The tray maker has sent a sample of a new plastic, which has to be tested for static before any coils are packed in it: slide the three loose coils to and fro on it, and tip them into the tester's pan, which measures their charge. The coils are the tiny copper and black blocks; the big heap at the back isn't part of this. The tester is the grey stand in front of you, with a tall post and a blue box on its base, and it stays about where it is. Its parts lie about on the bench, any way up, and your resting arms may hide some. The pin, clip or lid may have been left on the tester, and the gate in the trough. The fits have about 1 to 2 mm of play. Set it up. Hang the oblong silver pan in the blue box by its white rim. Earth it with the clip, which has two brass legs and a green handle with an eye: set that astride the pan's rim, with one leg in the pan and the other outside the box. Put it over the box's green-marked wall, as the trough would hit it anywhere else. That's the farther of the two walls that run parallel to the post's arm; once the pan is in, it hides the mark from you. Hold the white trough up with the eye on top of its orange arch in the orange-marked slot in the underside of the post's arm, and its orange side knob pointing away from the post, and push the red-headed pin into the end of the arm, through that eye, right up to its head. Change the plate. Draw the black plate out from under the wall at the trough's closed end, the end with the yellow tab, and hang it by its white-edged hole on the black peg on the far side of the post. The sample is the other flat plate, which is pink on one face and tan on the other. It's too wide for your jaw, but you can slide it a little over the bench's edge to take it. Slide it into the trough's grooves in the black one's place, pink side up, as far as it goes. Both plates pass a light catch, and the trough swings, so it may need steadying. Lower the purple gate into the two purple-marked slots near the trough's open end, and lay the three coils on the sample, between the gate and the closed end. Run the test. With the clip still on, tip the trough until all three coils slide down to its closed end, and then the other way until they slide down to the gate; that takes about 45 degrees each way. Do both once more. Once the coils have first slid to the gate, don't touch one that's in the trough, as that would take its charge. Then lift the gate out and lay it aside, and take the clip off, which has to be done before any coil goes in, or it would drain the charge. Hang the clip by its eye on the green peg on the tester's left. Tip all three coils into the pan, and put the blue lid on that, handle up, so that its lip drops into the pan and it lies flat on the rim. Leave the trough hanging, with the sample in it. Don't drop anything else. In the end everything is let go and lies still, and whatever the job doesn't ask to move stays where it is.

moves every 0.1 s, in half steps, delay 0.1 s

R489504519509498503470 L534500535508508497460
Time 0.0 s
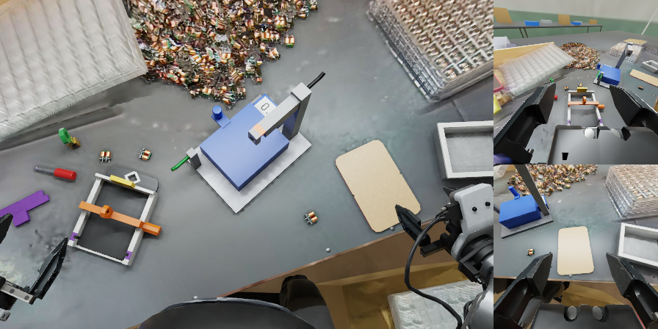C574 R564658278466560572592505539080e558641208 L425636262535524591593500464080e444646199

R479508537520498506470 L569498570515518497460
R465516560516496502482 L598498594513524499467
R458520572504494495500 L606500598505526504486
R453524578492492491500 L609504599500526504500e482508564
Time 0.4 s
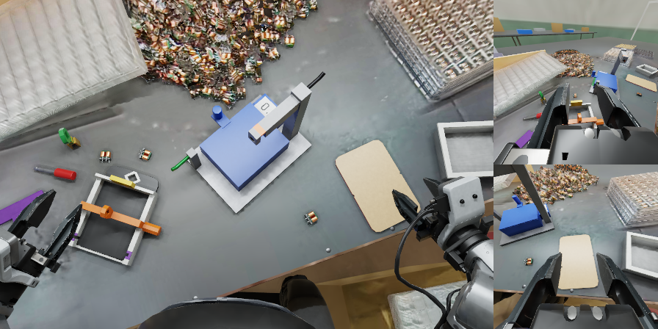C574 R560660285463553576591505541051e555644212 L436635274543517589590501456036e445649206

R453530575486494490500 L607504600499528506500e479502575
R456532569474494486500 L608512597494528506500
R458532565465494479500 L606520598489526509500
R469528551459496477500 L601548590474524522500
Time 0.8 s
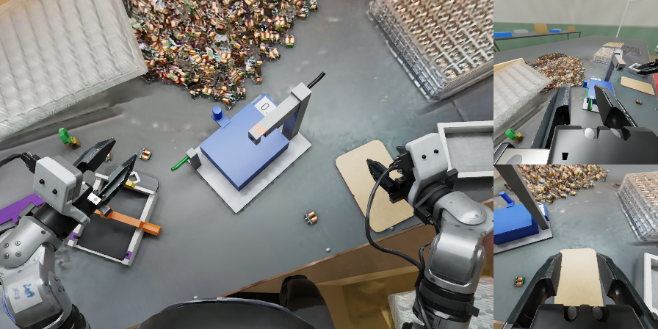C574 R552663299463561570589503545051e556643226 L454635292556518581582503443034e442649220

R473530536454498477500 L593570583461524532500
R482526528453500475500 L580592572449520542500
R485524524453500475500 L571600566444518546500
R490520518460500478500 L554588551450512541500
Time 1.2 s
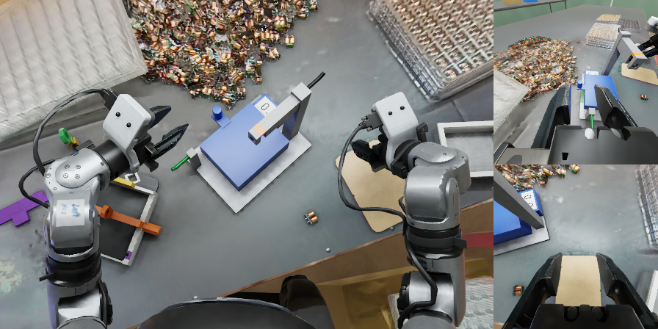C574 R547666306472581552589502546051e556636243 L470645307561545565572504430034e440644239

R496518512466500481500 L541576538461510535500
R502522506481502489500 L523556525478504521500
R503528505491502494500 L518540521492502510500
R503524508 L515522519
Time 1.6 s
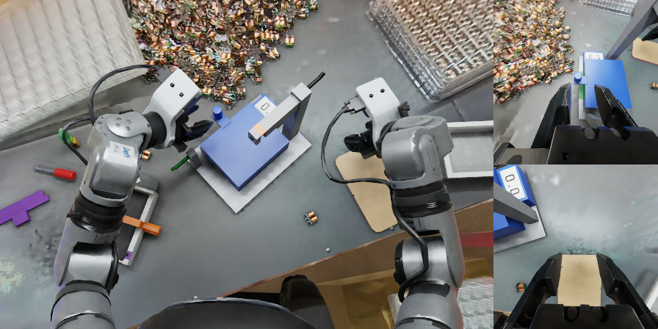C574 R546670308479591535589503546051e554630252 L477658313555568549567499426034e443637251

R499518510 L511508521506500501500
R502504511 L507498515
R500496512 L503490512506500501500
R500490512 L505482511507502500500
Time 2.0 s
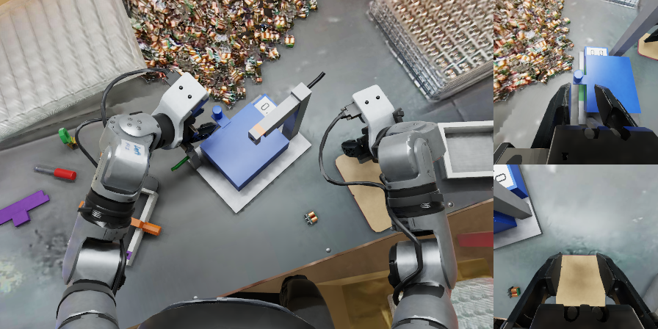C574 R546674307479592534589503546051e553632251 L478662314554569548567499426034e445638251

R500490512 L505482511507502500500
R499488510 L505482511507500500500
R499488510 L504482509507500500500
R498488511 L504482509507500500500
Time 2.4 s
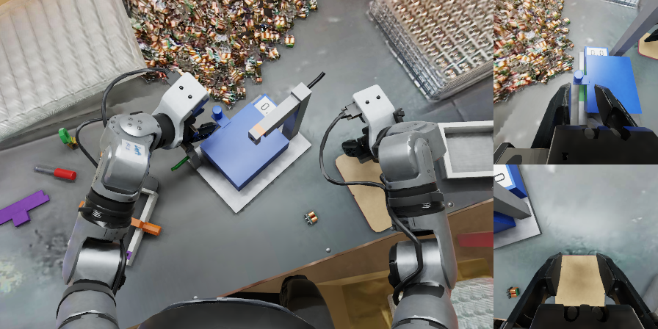C574 R546675307479592534589503546051e553632251 L478662314554569548567499426034e445638251

R498488511 L504480509507500500500
R499488510 L503480512507500500500
R498488511 L502480511507500500500
R499488510 L502480511507502500500
R499488510 L503480512507502500500
R498488511 L503480512507502500500
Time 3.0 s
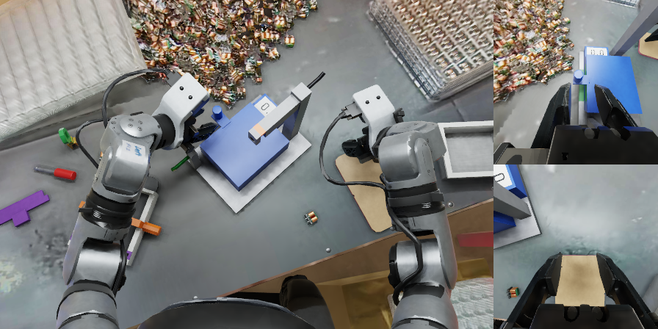C574 R546675307479592534589503546051e553632251 L478662314554569548567499426034e445638251

R499488510 L502482511
R498488511 L504480509507500500500
R498488511 L503480512507500500500
R499488510 L505480511507500500500
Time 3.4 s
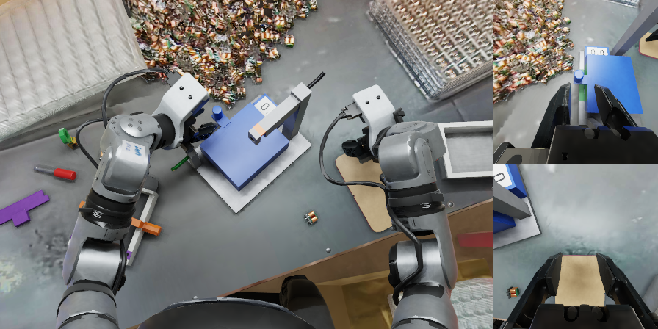C574 R546675307479592534589503546051e553632251 L478663314554569548567499426034e445638251

R498488511 L504480509
R498488511 L504480509506500498500
R498488511 L502480511507500500500
R498488511 L502480511507500500500
R498488511 L504480509507502500500
R498490508 L504480509507500500500
R498490508 L502480511507500500500
R498490508 L502480511507500500500
R498490508 L503480512
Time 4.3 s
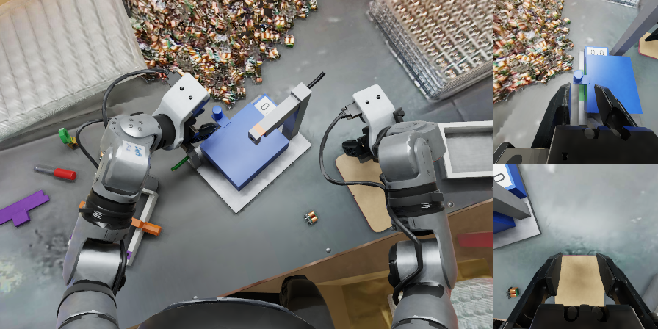C574 R546674307479592534589503546051e553632252 L478663314554569548567499426034e445638251

R498490508 L503480512506502498500
R498490508 L502480511
R497492507 L503480512507500500500
R498496504 L503478512507500500500
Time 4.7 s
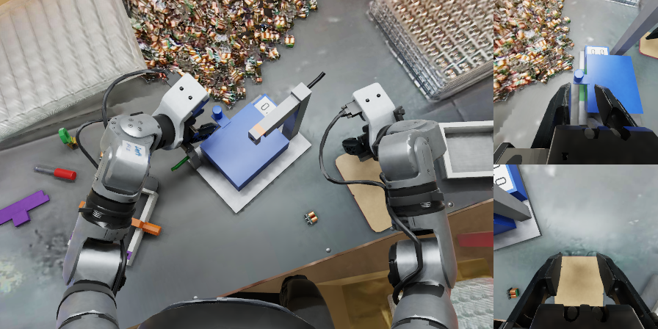C574 R546674308480591535589502546051e553631252 L478663314554569548567499426034e445638251

L503478512507500500500
L505478511507502500500
R499510503503498501500 L509468521513502499500
R498522504 L512458530518502498500
R499530503 L516472532516502499500
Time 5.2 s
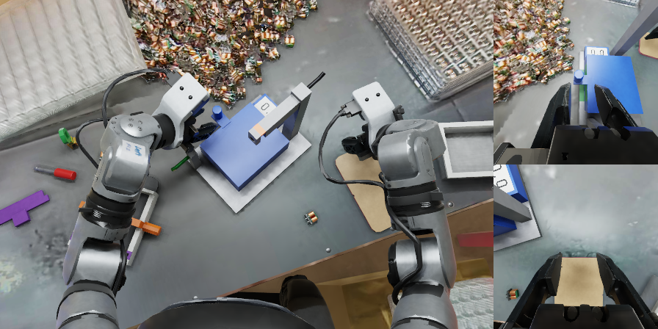C574 R546674309479591536589502546051e552632252 L478662315554569549567500426034e446638251

R502530499 L515490531512500500500
R503524498 L515502526509500499500
R502516496 L511494521509500499500
R502514496 L510490520510502501500
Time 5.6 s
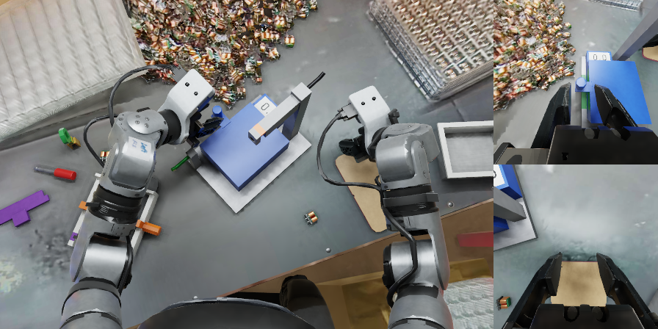C574 R546678309479591537588501547051e551633251 L480664318554567550567501426034e448638252

R501514497 L510490520508502502500
R501514497 L512492519507502500500
R501512497 L511490517507500500500
R500512496 L511488517507500500500
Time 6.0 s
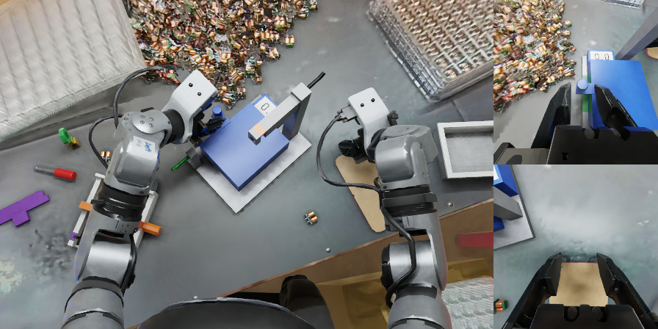C574 R546679309479591537588501547051e551633251 L481666319554567551567502426034e449639252

R500512496 L511488517507502500500
R500512496 L511488517507502500500
R501512494 L511484517509502499500
R500510496 L510480515509502499500
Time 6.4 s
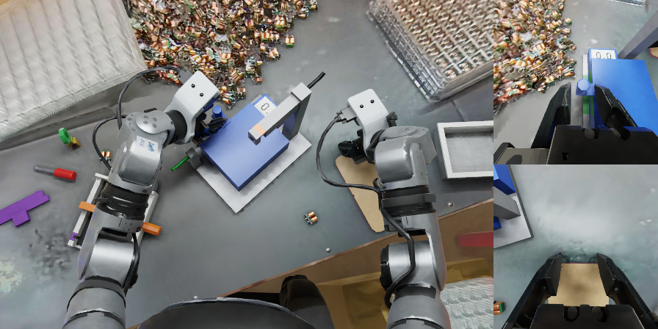C574 R546680309479591537588501547051e550634251 L481668319554567551567501426034e450639252

R500508496 L509478513507502500500
R500506496 L507478515507502500500
R501504497 L507478515507502500500
R501504497 L508476512507502500500
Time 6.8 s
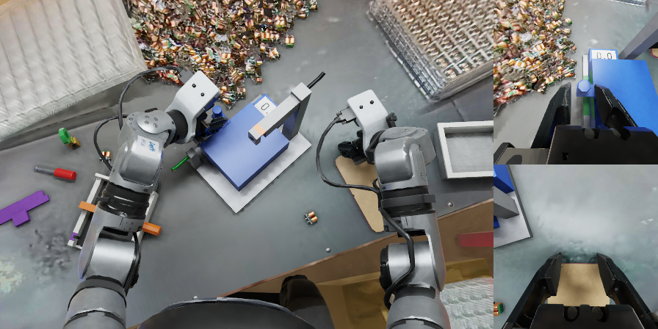C574 R546681309479591537588501547051e550634251 L481668320554567551567502426034e450639253

R501504497 L510474512507502500500
R501504497 L510474512509502499500
R499504498 L509474513509502499500
L509474513509502499500
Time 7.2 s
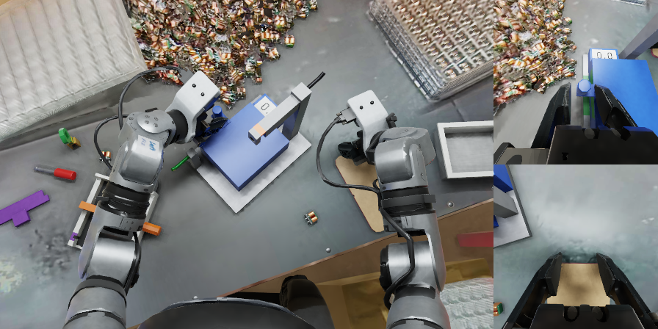C574 R546681309479591537589501547051e550634251 L482668320554567551567501426034e450639253

R501502497 L508476512507502500500
R499502498 L508476512507502500500
L508476512507502500500
L508476512507502500500
L508476512509502499500
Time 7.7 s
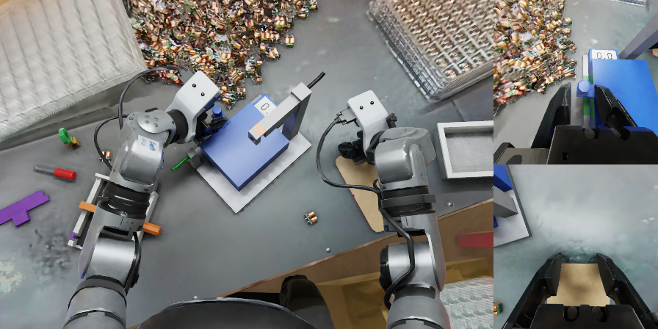C574 R546681309479591537589501547051e550634251 L482668320554567551567502426034e450639253

L505482508507502500500
L504486507
L503490505
L503490505
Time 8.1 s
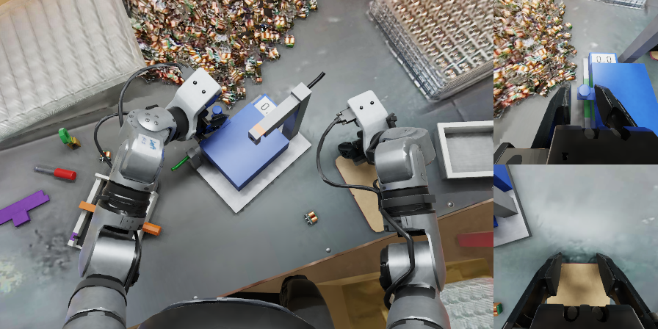C574 R546681309479591537589501547051e550634251 L482667321554566552567503426034e450638253

L503490505
L503490505
L503490505
L504494502
L503496501
hold
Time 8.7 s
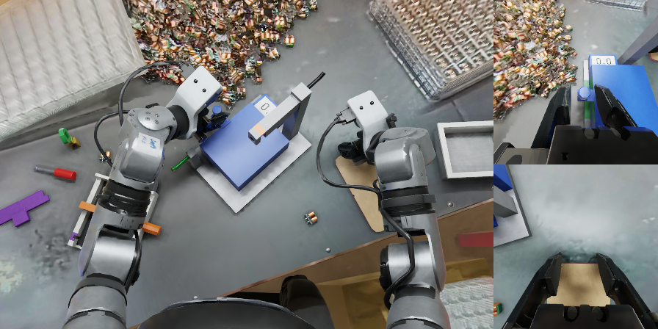C574 R546681309479591537588501547051e550634251 L482666321554566552567504426034e450638253

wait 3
L499506498
L498510497497498499500
L497512495
L496514493496498500500
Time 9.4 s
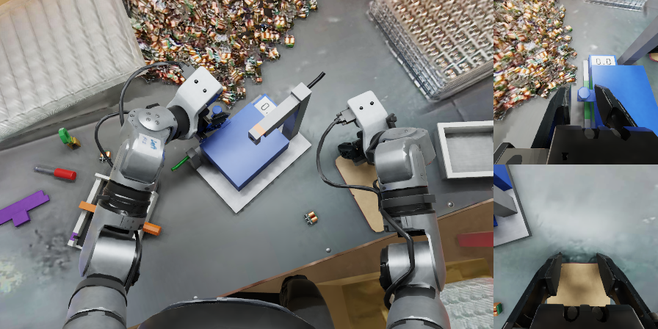C574 R546681309479591537588501547051e550634251 L483666321554565552567504426034e450638253

L496514493
L494514494496498500500
L497514495
L498510497
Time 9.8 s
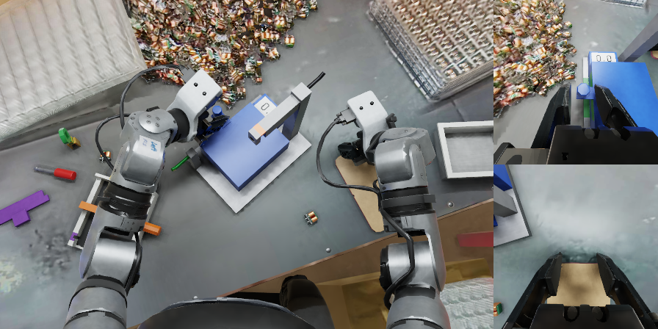C574 R546681309479591536588501547051e550634251 L482667320554566552567503426034e450639253

L498508497
L496506498
L496506498
L497504499
L499504498
L497504499
L497504499
L497504499
L499504498
L499504498
L499504498
L499504498
L499504498
hold
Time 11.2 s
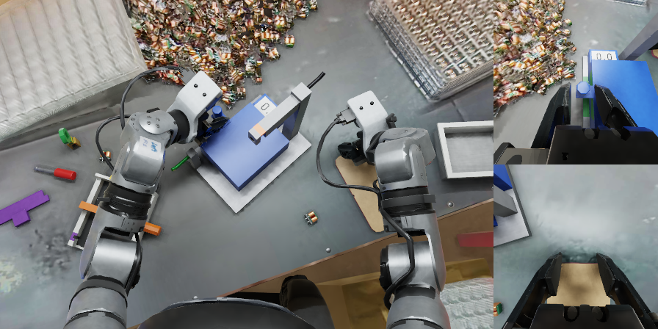C574 R546681309479591536588501547051e550634251 L482668320554567551567503426034e450639252

hold
hold
R502500496 L498500501499500498466
R505500492 L498500501499500498466
R505498490 L500500500500500500480
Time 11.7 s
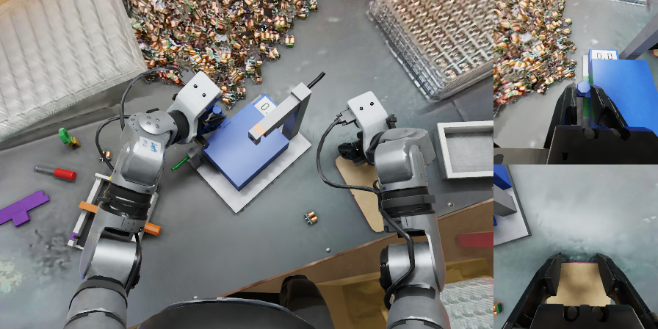C574 R546682308479591537588501547051e550634250 L482669320554567551567502426018e450639252

R507498488 L500498500500500500485
R507498488 L500498500500500500485
R505498490 L500500500498500501485
R505498492
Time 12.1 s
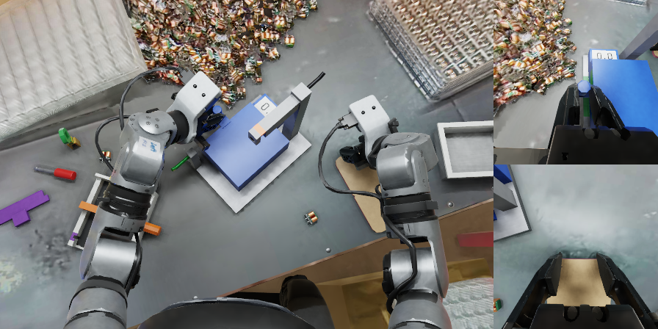C574 R547681307479591537588501547051e552635249 L482669320554567551567502426016e450639252

R506498491
R508498490
R508498490
R507500488
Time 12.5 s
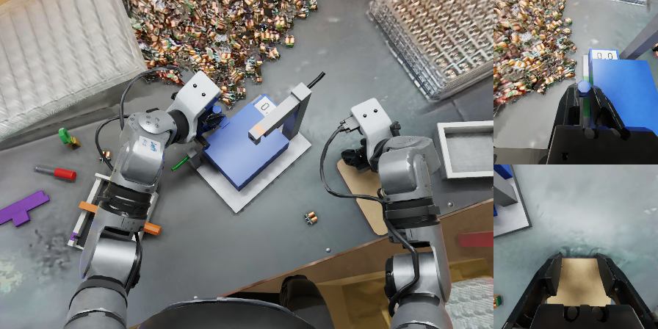C574 R547681305479591537588501547051e552636247 L482669320554567551568502426016e450639253

R509500487
R509500487
R508498490
R507498493
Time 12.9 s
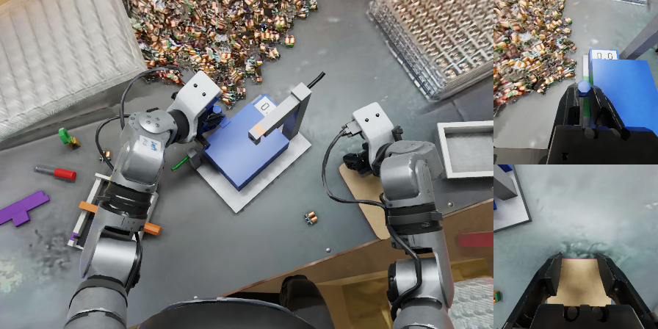C574 R548682304479591537588501547051e553636246 L482669320554567551568502426016e450639253

R508498490
R510498489
R509498487
R510498489
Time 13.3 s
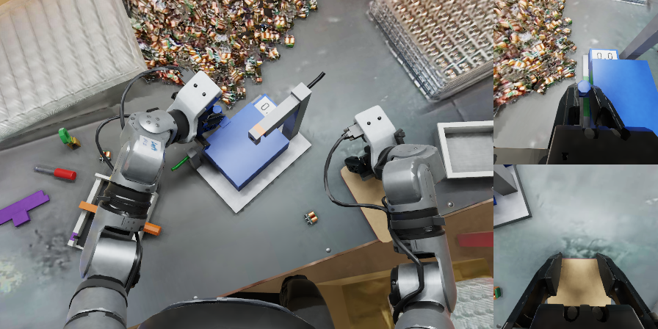C574 R549681302479591537588501547051e554637244 L482669320554567551568502426016e450639253

R510498489
R509500492
R508500490
R508500490
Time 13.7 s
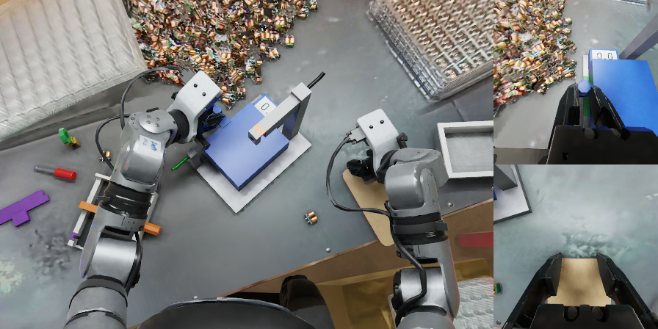C574 R549681301479591537588501547051e555637243 L482669320554567551568502426016e450639253

R509498487
R510498486
R510498486
R511500488
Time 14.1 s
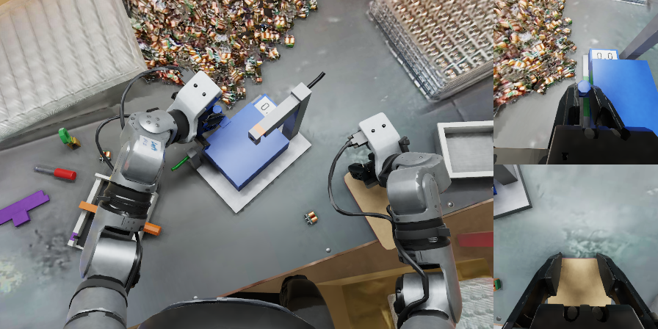C574 R550681299479591537588501547051e556638241 L482669320554567551568502426016e450639253

R509500492
R508500490
R510498489
R510498486
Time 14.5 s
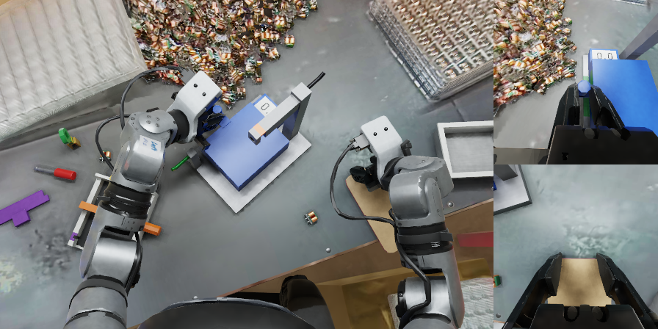C574 R551681298479591537588501548051e557638240 L482669320554567551568502426016e450639253

R510500486
R511500488
R511500488
R510500489
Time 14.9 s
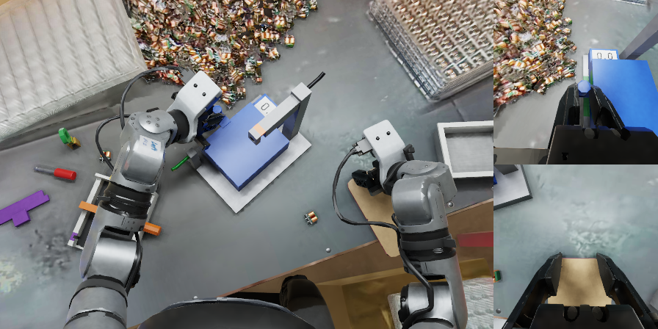C574 R552681296479591537588501548051e558638238 L482669320554567551568502426016e450639253

R507498493
R505498497
R506500498
R506500498
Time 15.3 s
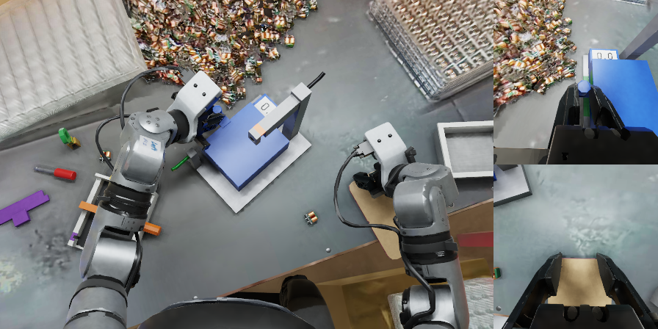C574 R552681295479591537588501547051e558638238 L482669320554567551568502426016e450639253

R506500498
R506500498
R506498498
R506500498
R503500498
R503500498
R503500498
R503500498
R503500498
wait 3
R499488503502500499482 L500476500
R499474506502500499482 L500456500
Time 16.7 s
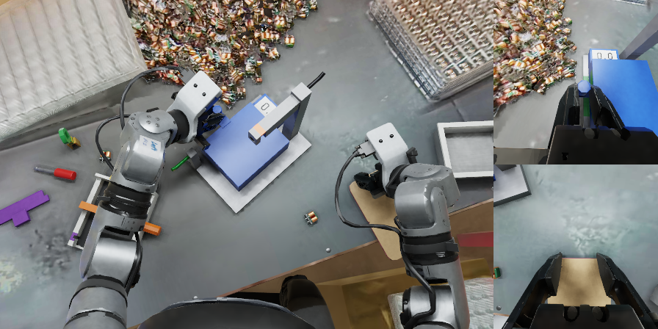C574 R552681295479591537589501546047e558638238 L482668320553568551568502426016e450638253

R497464509502498499490 L491422520502512499490
R493460514 L484400539503526498490
R516456528517500508500 L473414498500536500490
R542450540531502516500 L472440442496544498490
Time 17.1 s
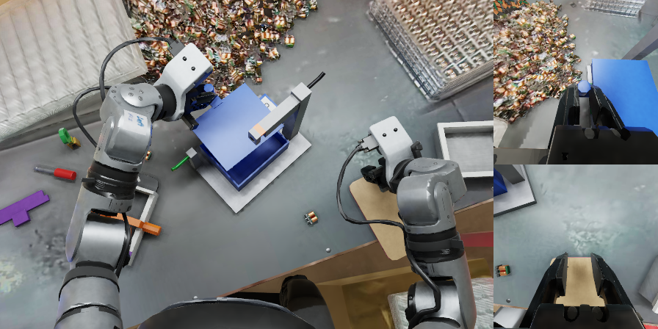C574 R553676296479590538589501546033e560637239 L478655324556568548562504422016e447632257

R563442550546504523500 L481464396498544497490
R570438553550504522500 L493472381502542496490
R573442551550508522500 L500488374502538496490
R579446545551512520500 L499494380504532495490
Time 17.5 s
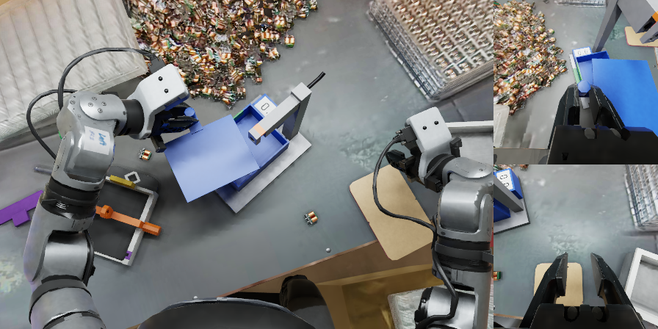C574 R563668303471577558590501544033e562636235 L473651308565570531542501409016e436631251

R588464522544522517500 L504518388506522494490
R595476503538532511500 L508538397506514494490
R581486474517540504500 L513552409509508496490
R562490453498542501500 L513558416509506496490
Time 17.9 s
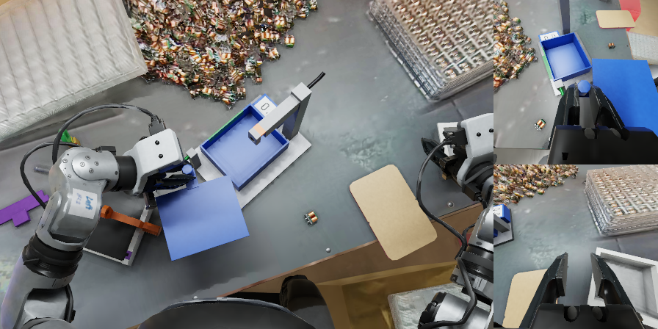C574 R577664305475560576595500531033e563637232 L473659287569569521531498405016e429637235

R540490448489536498500 L511550431511504498490
R527488457488528496500 L505540449509502499490
R512504485492516498500 L504532476509500499490
R506520506496508498500 L502534492507500500490
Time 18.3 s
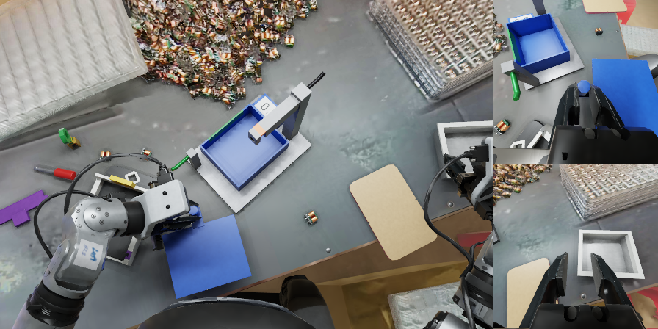C574 R584664297491564576599501511033e563639227 L475668275570568521528500404016e429640221

R501526516 L500532500
R496526517 L496532498
R496514512 L498520497
R495506508 L498512497
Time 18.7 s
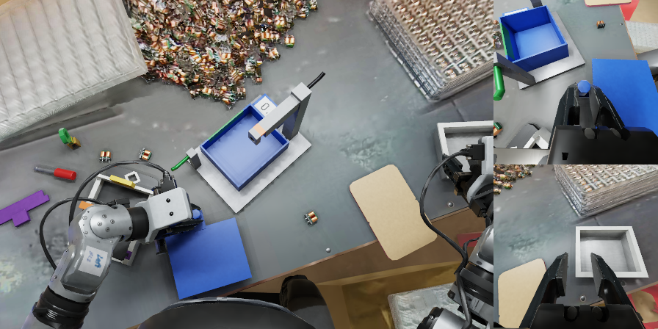C574 R585667298494565576600500508033e562639228 L475673275570568523528503404016e430641219

R496500505 L500506496
R496500505 L500506496
R496500505 L500504496
R496500505 L500504496
R496500505 L500504496
R496500505 L500504496
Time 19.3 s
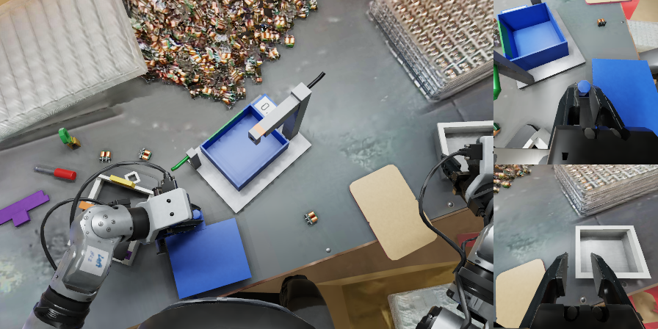C574 R585668299494565576600500508033e562639228 L475673275570568523528503404016e430642219

R496500505 L500504496
R497498502 L500504496
R497498502
R497498502
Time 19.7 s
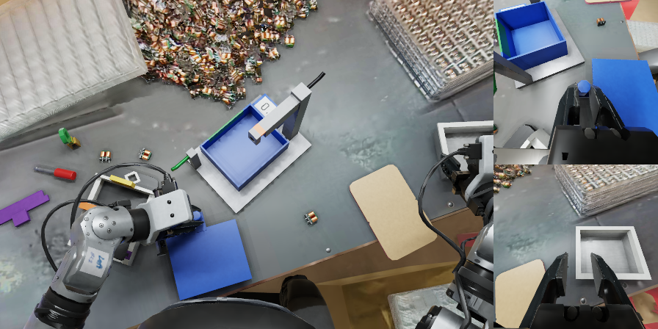C574 R585668299494565576600500508033e562639228 L475674274570568523528503404016e430642219

R497498502
R497498502
R497498502
hold
hold
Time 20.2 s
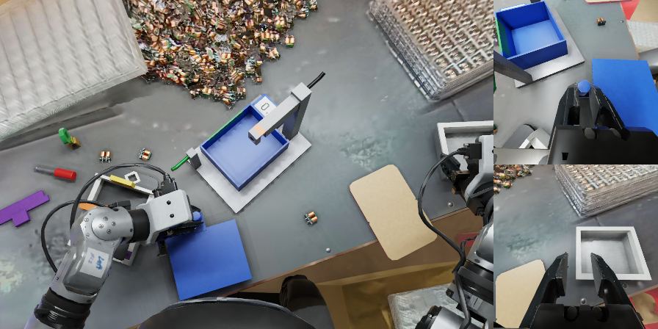C574 R585668299494565576600500508033e561639229 L475674274570567523528503404016e431642218

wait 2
R499514510 L500508500
R499526517 L500516500502498499490
R501532521 L499520498
R503530515 L501516497
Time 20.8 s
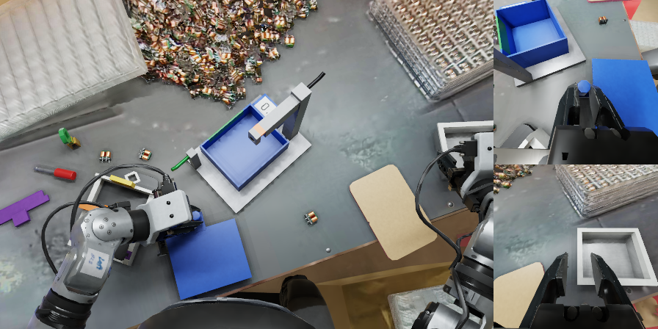C574 R584670301493564576600500509033e561639230 L474675274570567524529503405016e431642218

R503524512 L502510499
R501520509 L503506498
R501516509 L503504498
R500514507 L502504499
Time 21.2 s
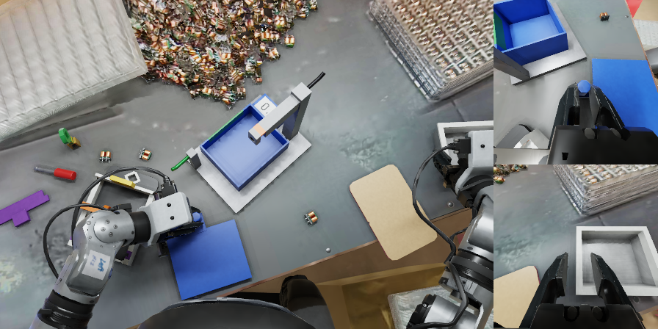C574 R584674303494565576600500508033e560639232 L474677274570567524530504405016e431643217

R500514507 L501504497
R500512507 L502504499
R500512507 L503504498
R499510506 L503504498
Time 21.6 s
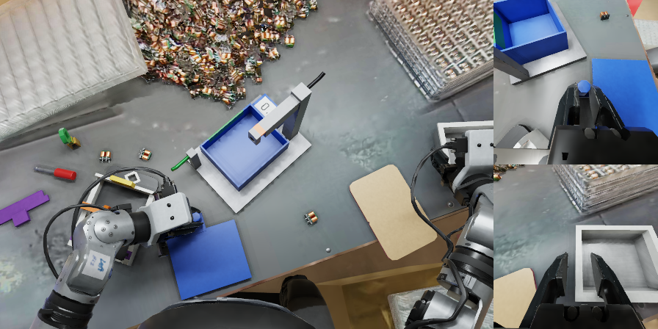C574 R585676304494565576600500508033e560639233 L474677274570567524530504405016e431643217

R498506504 L503502498
hold
hold
hold
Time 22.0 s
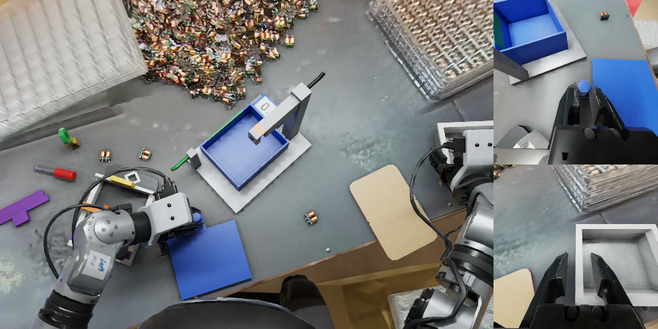C574 R584677305494565576600500508033e560639234 L474677274570567524529504405016e432643217

hold
hold
R500500500500500500467 L500502500500500500519
R500500500500500500467 L500502500500500500519
R500500500500500500481 L500500500500500500515
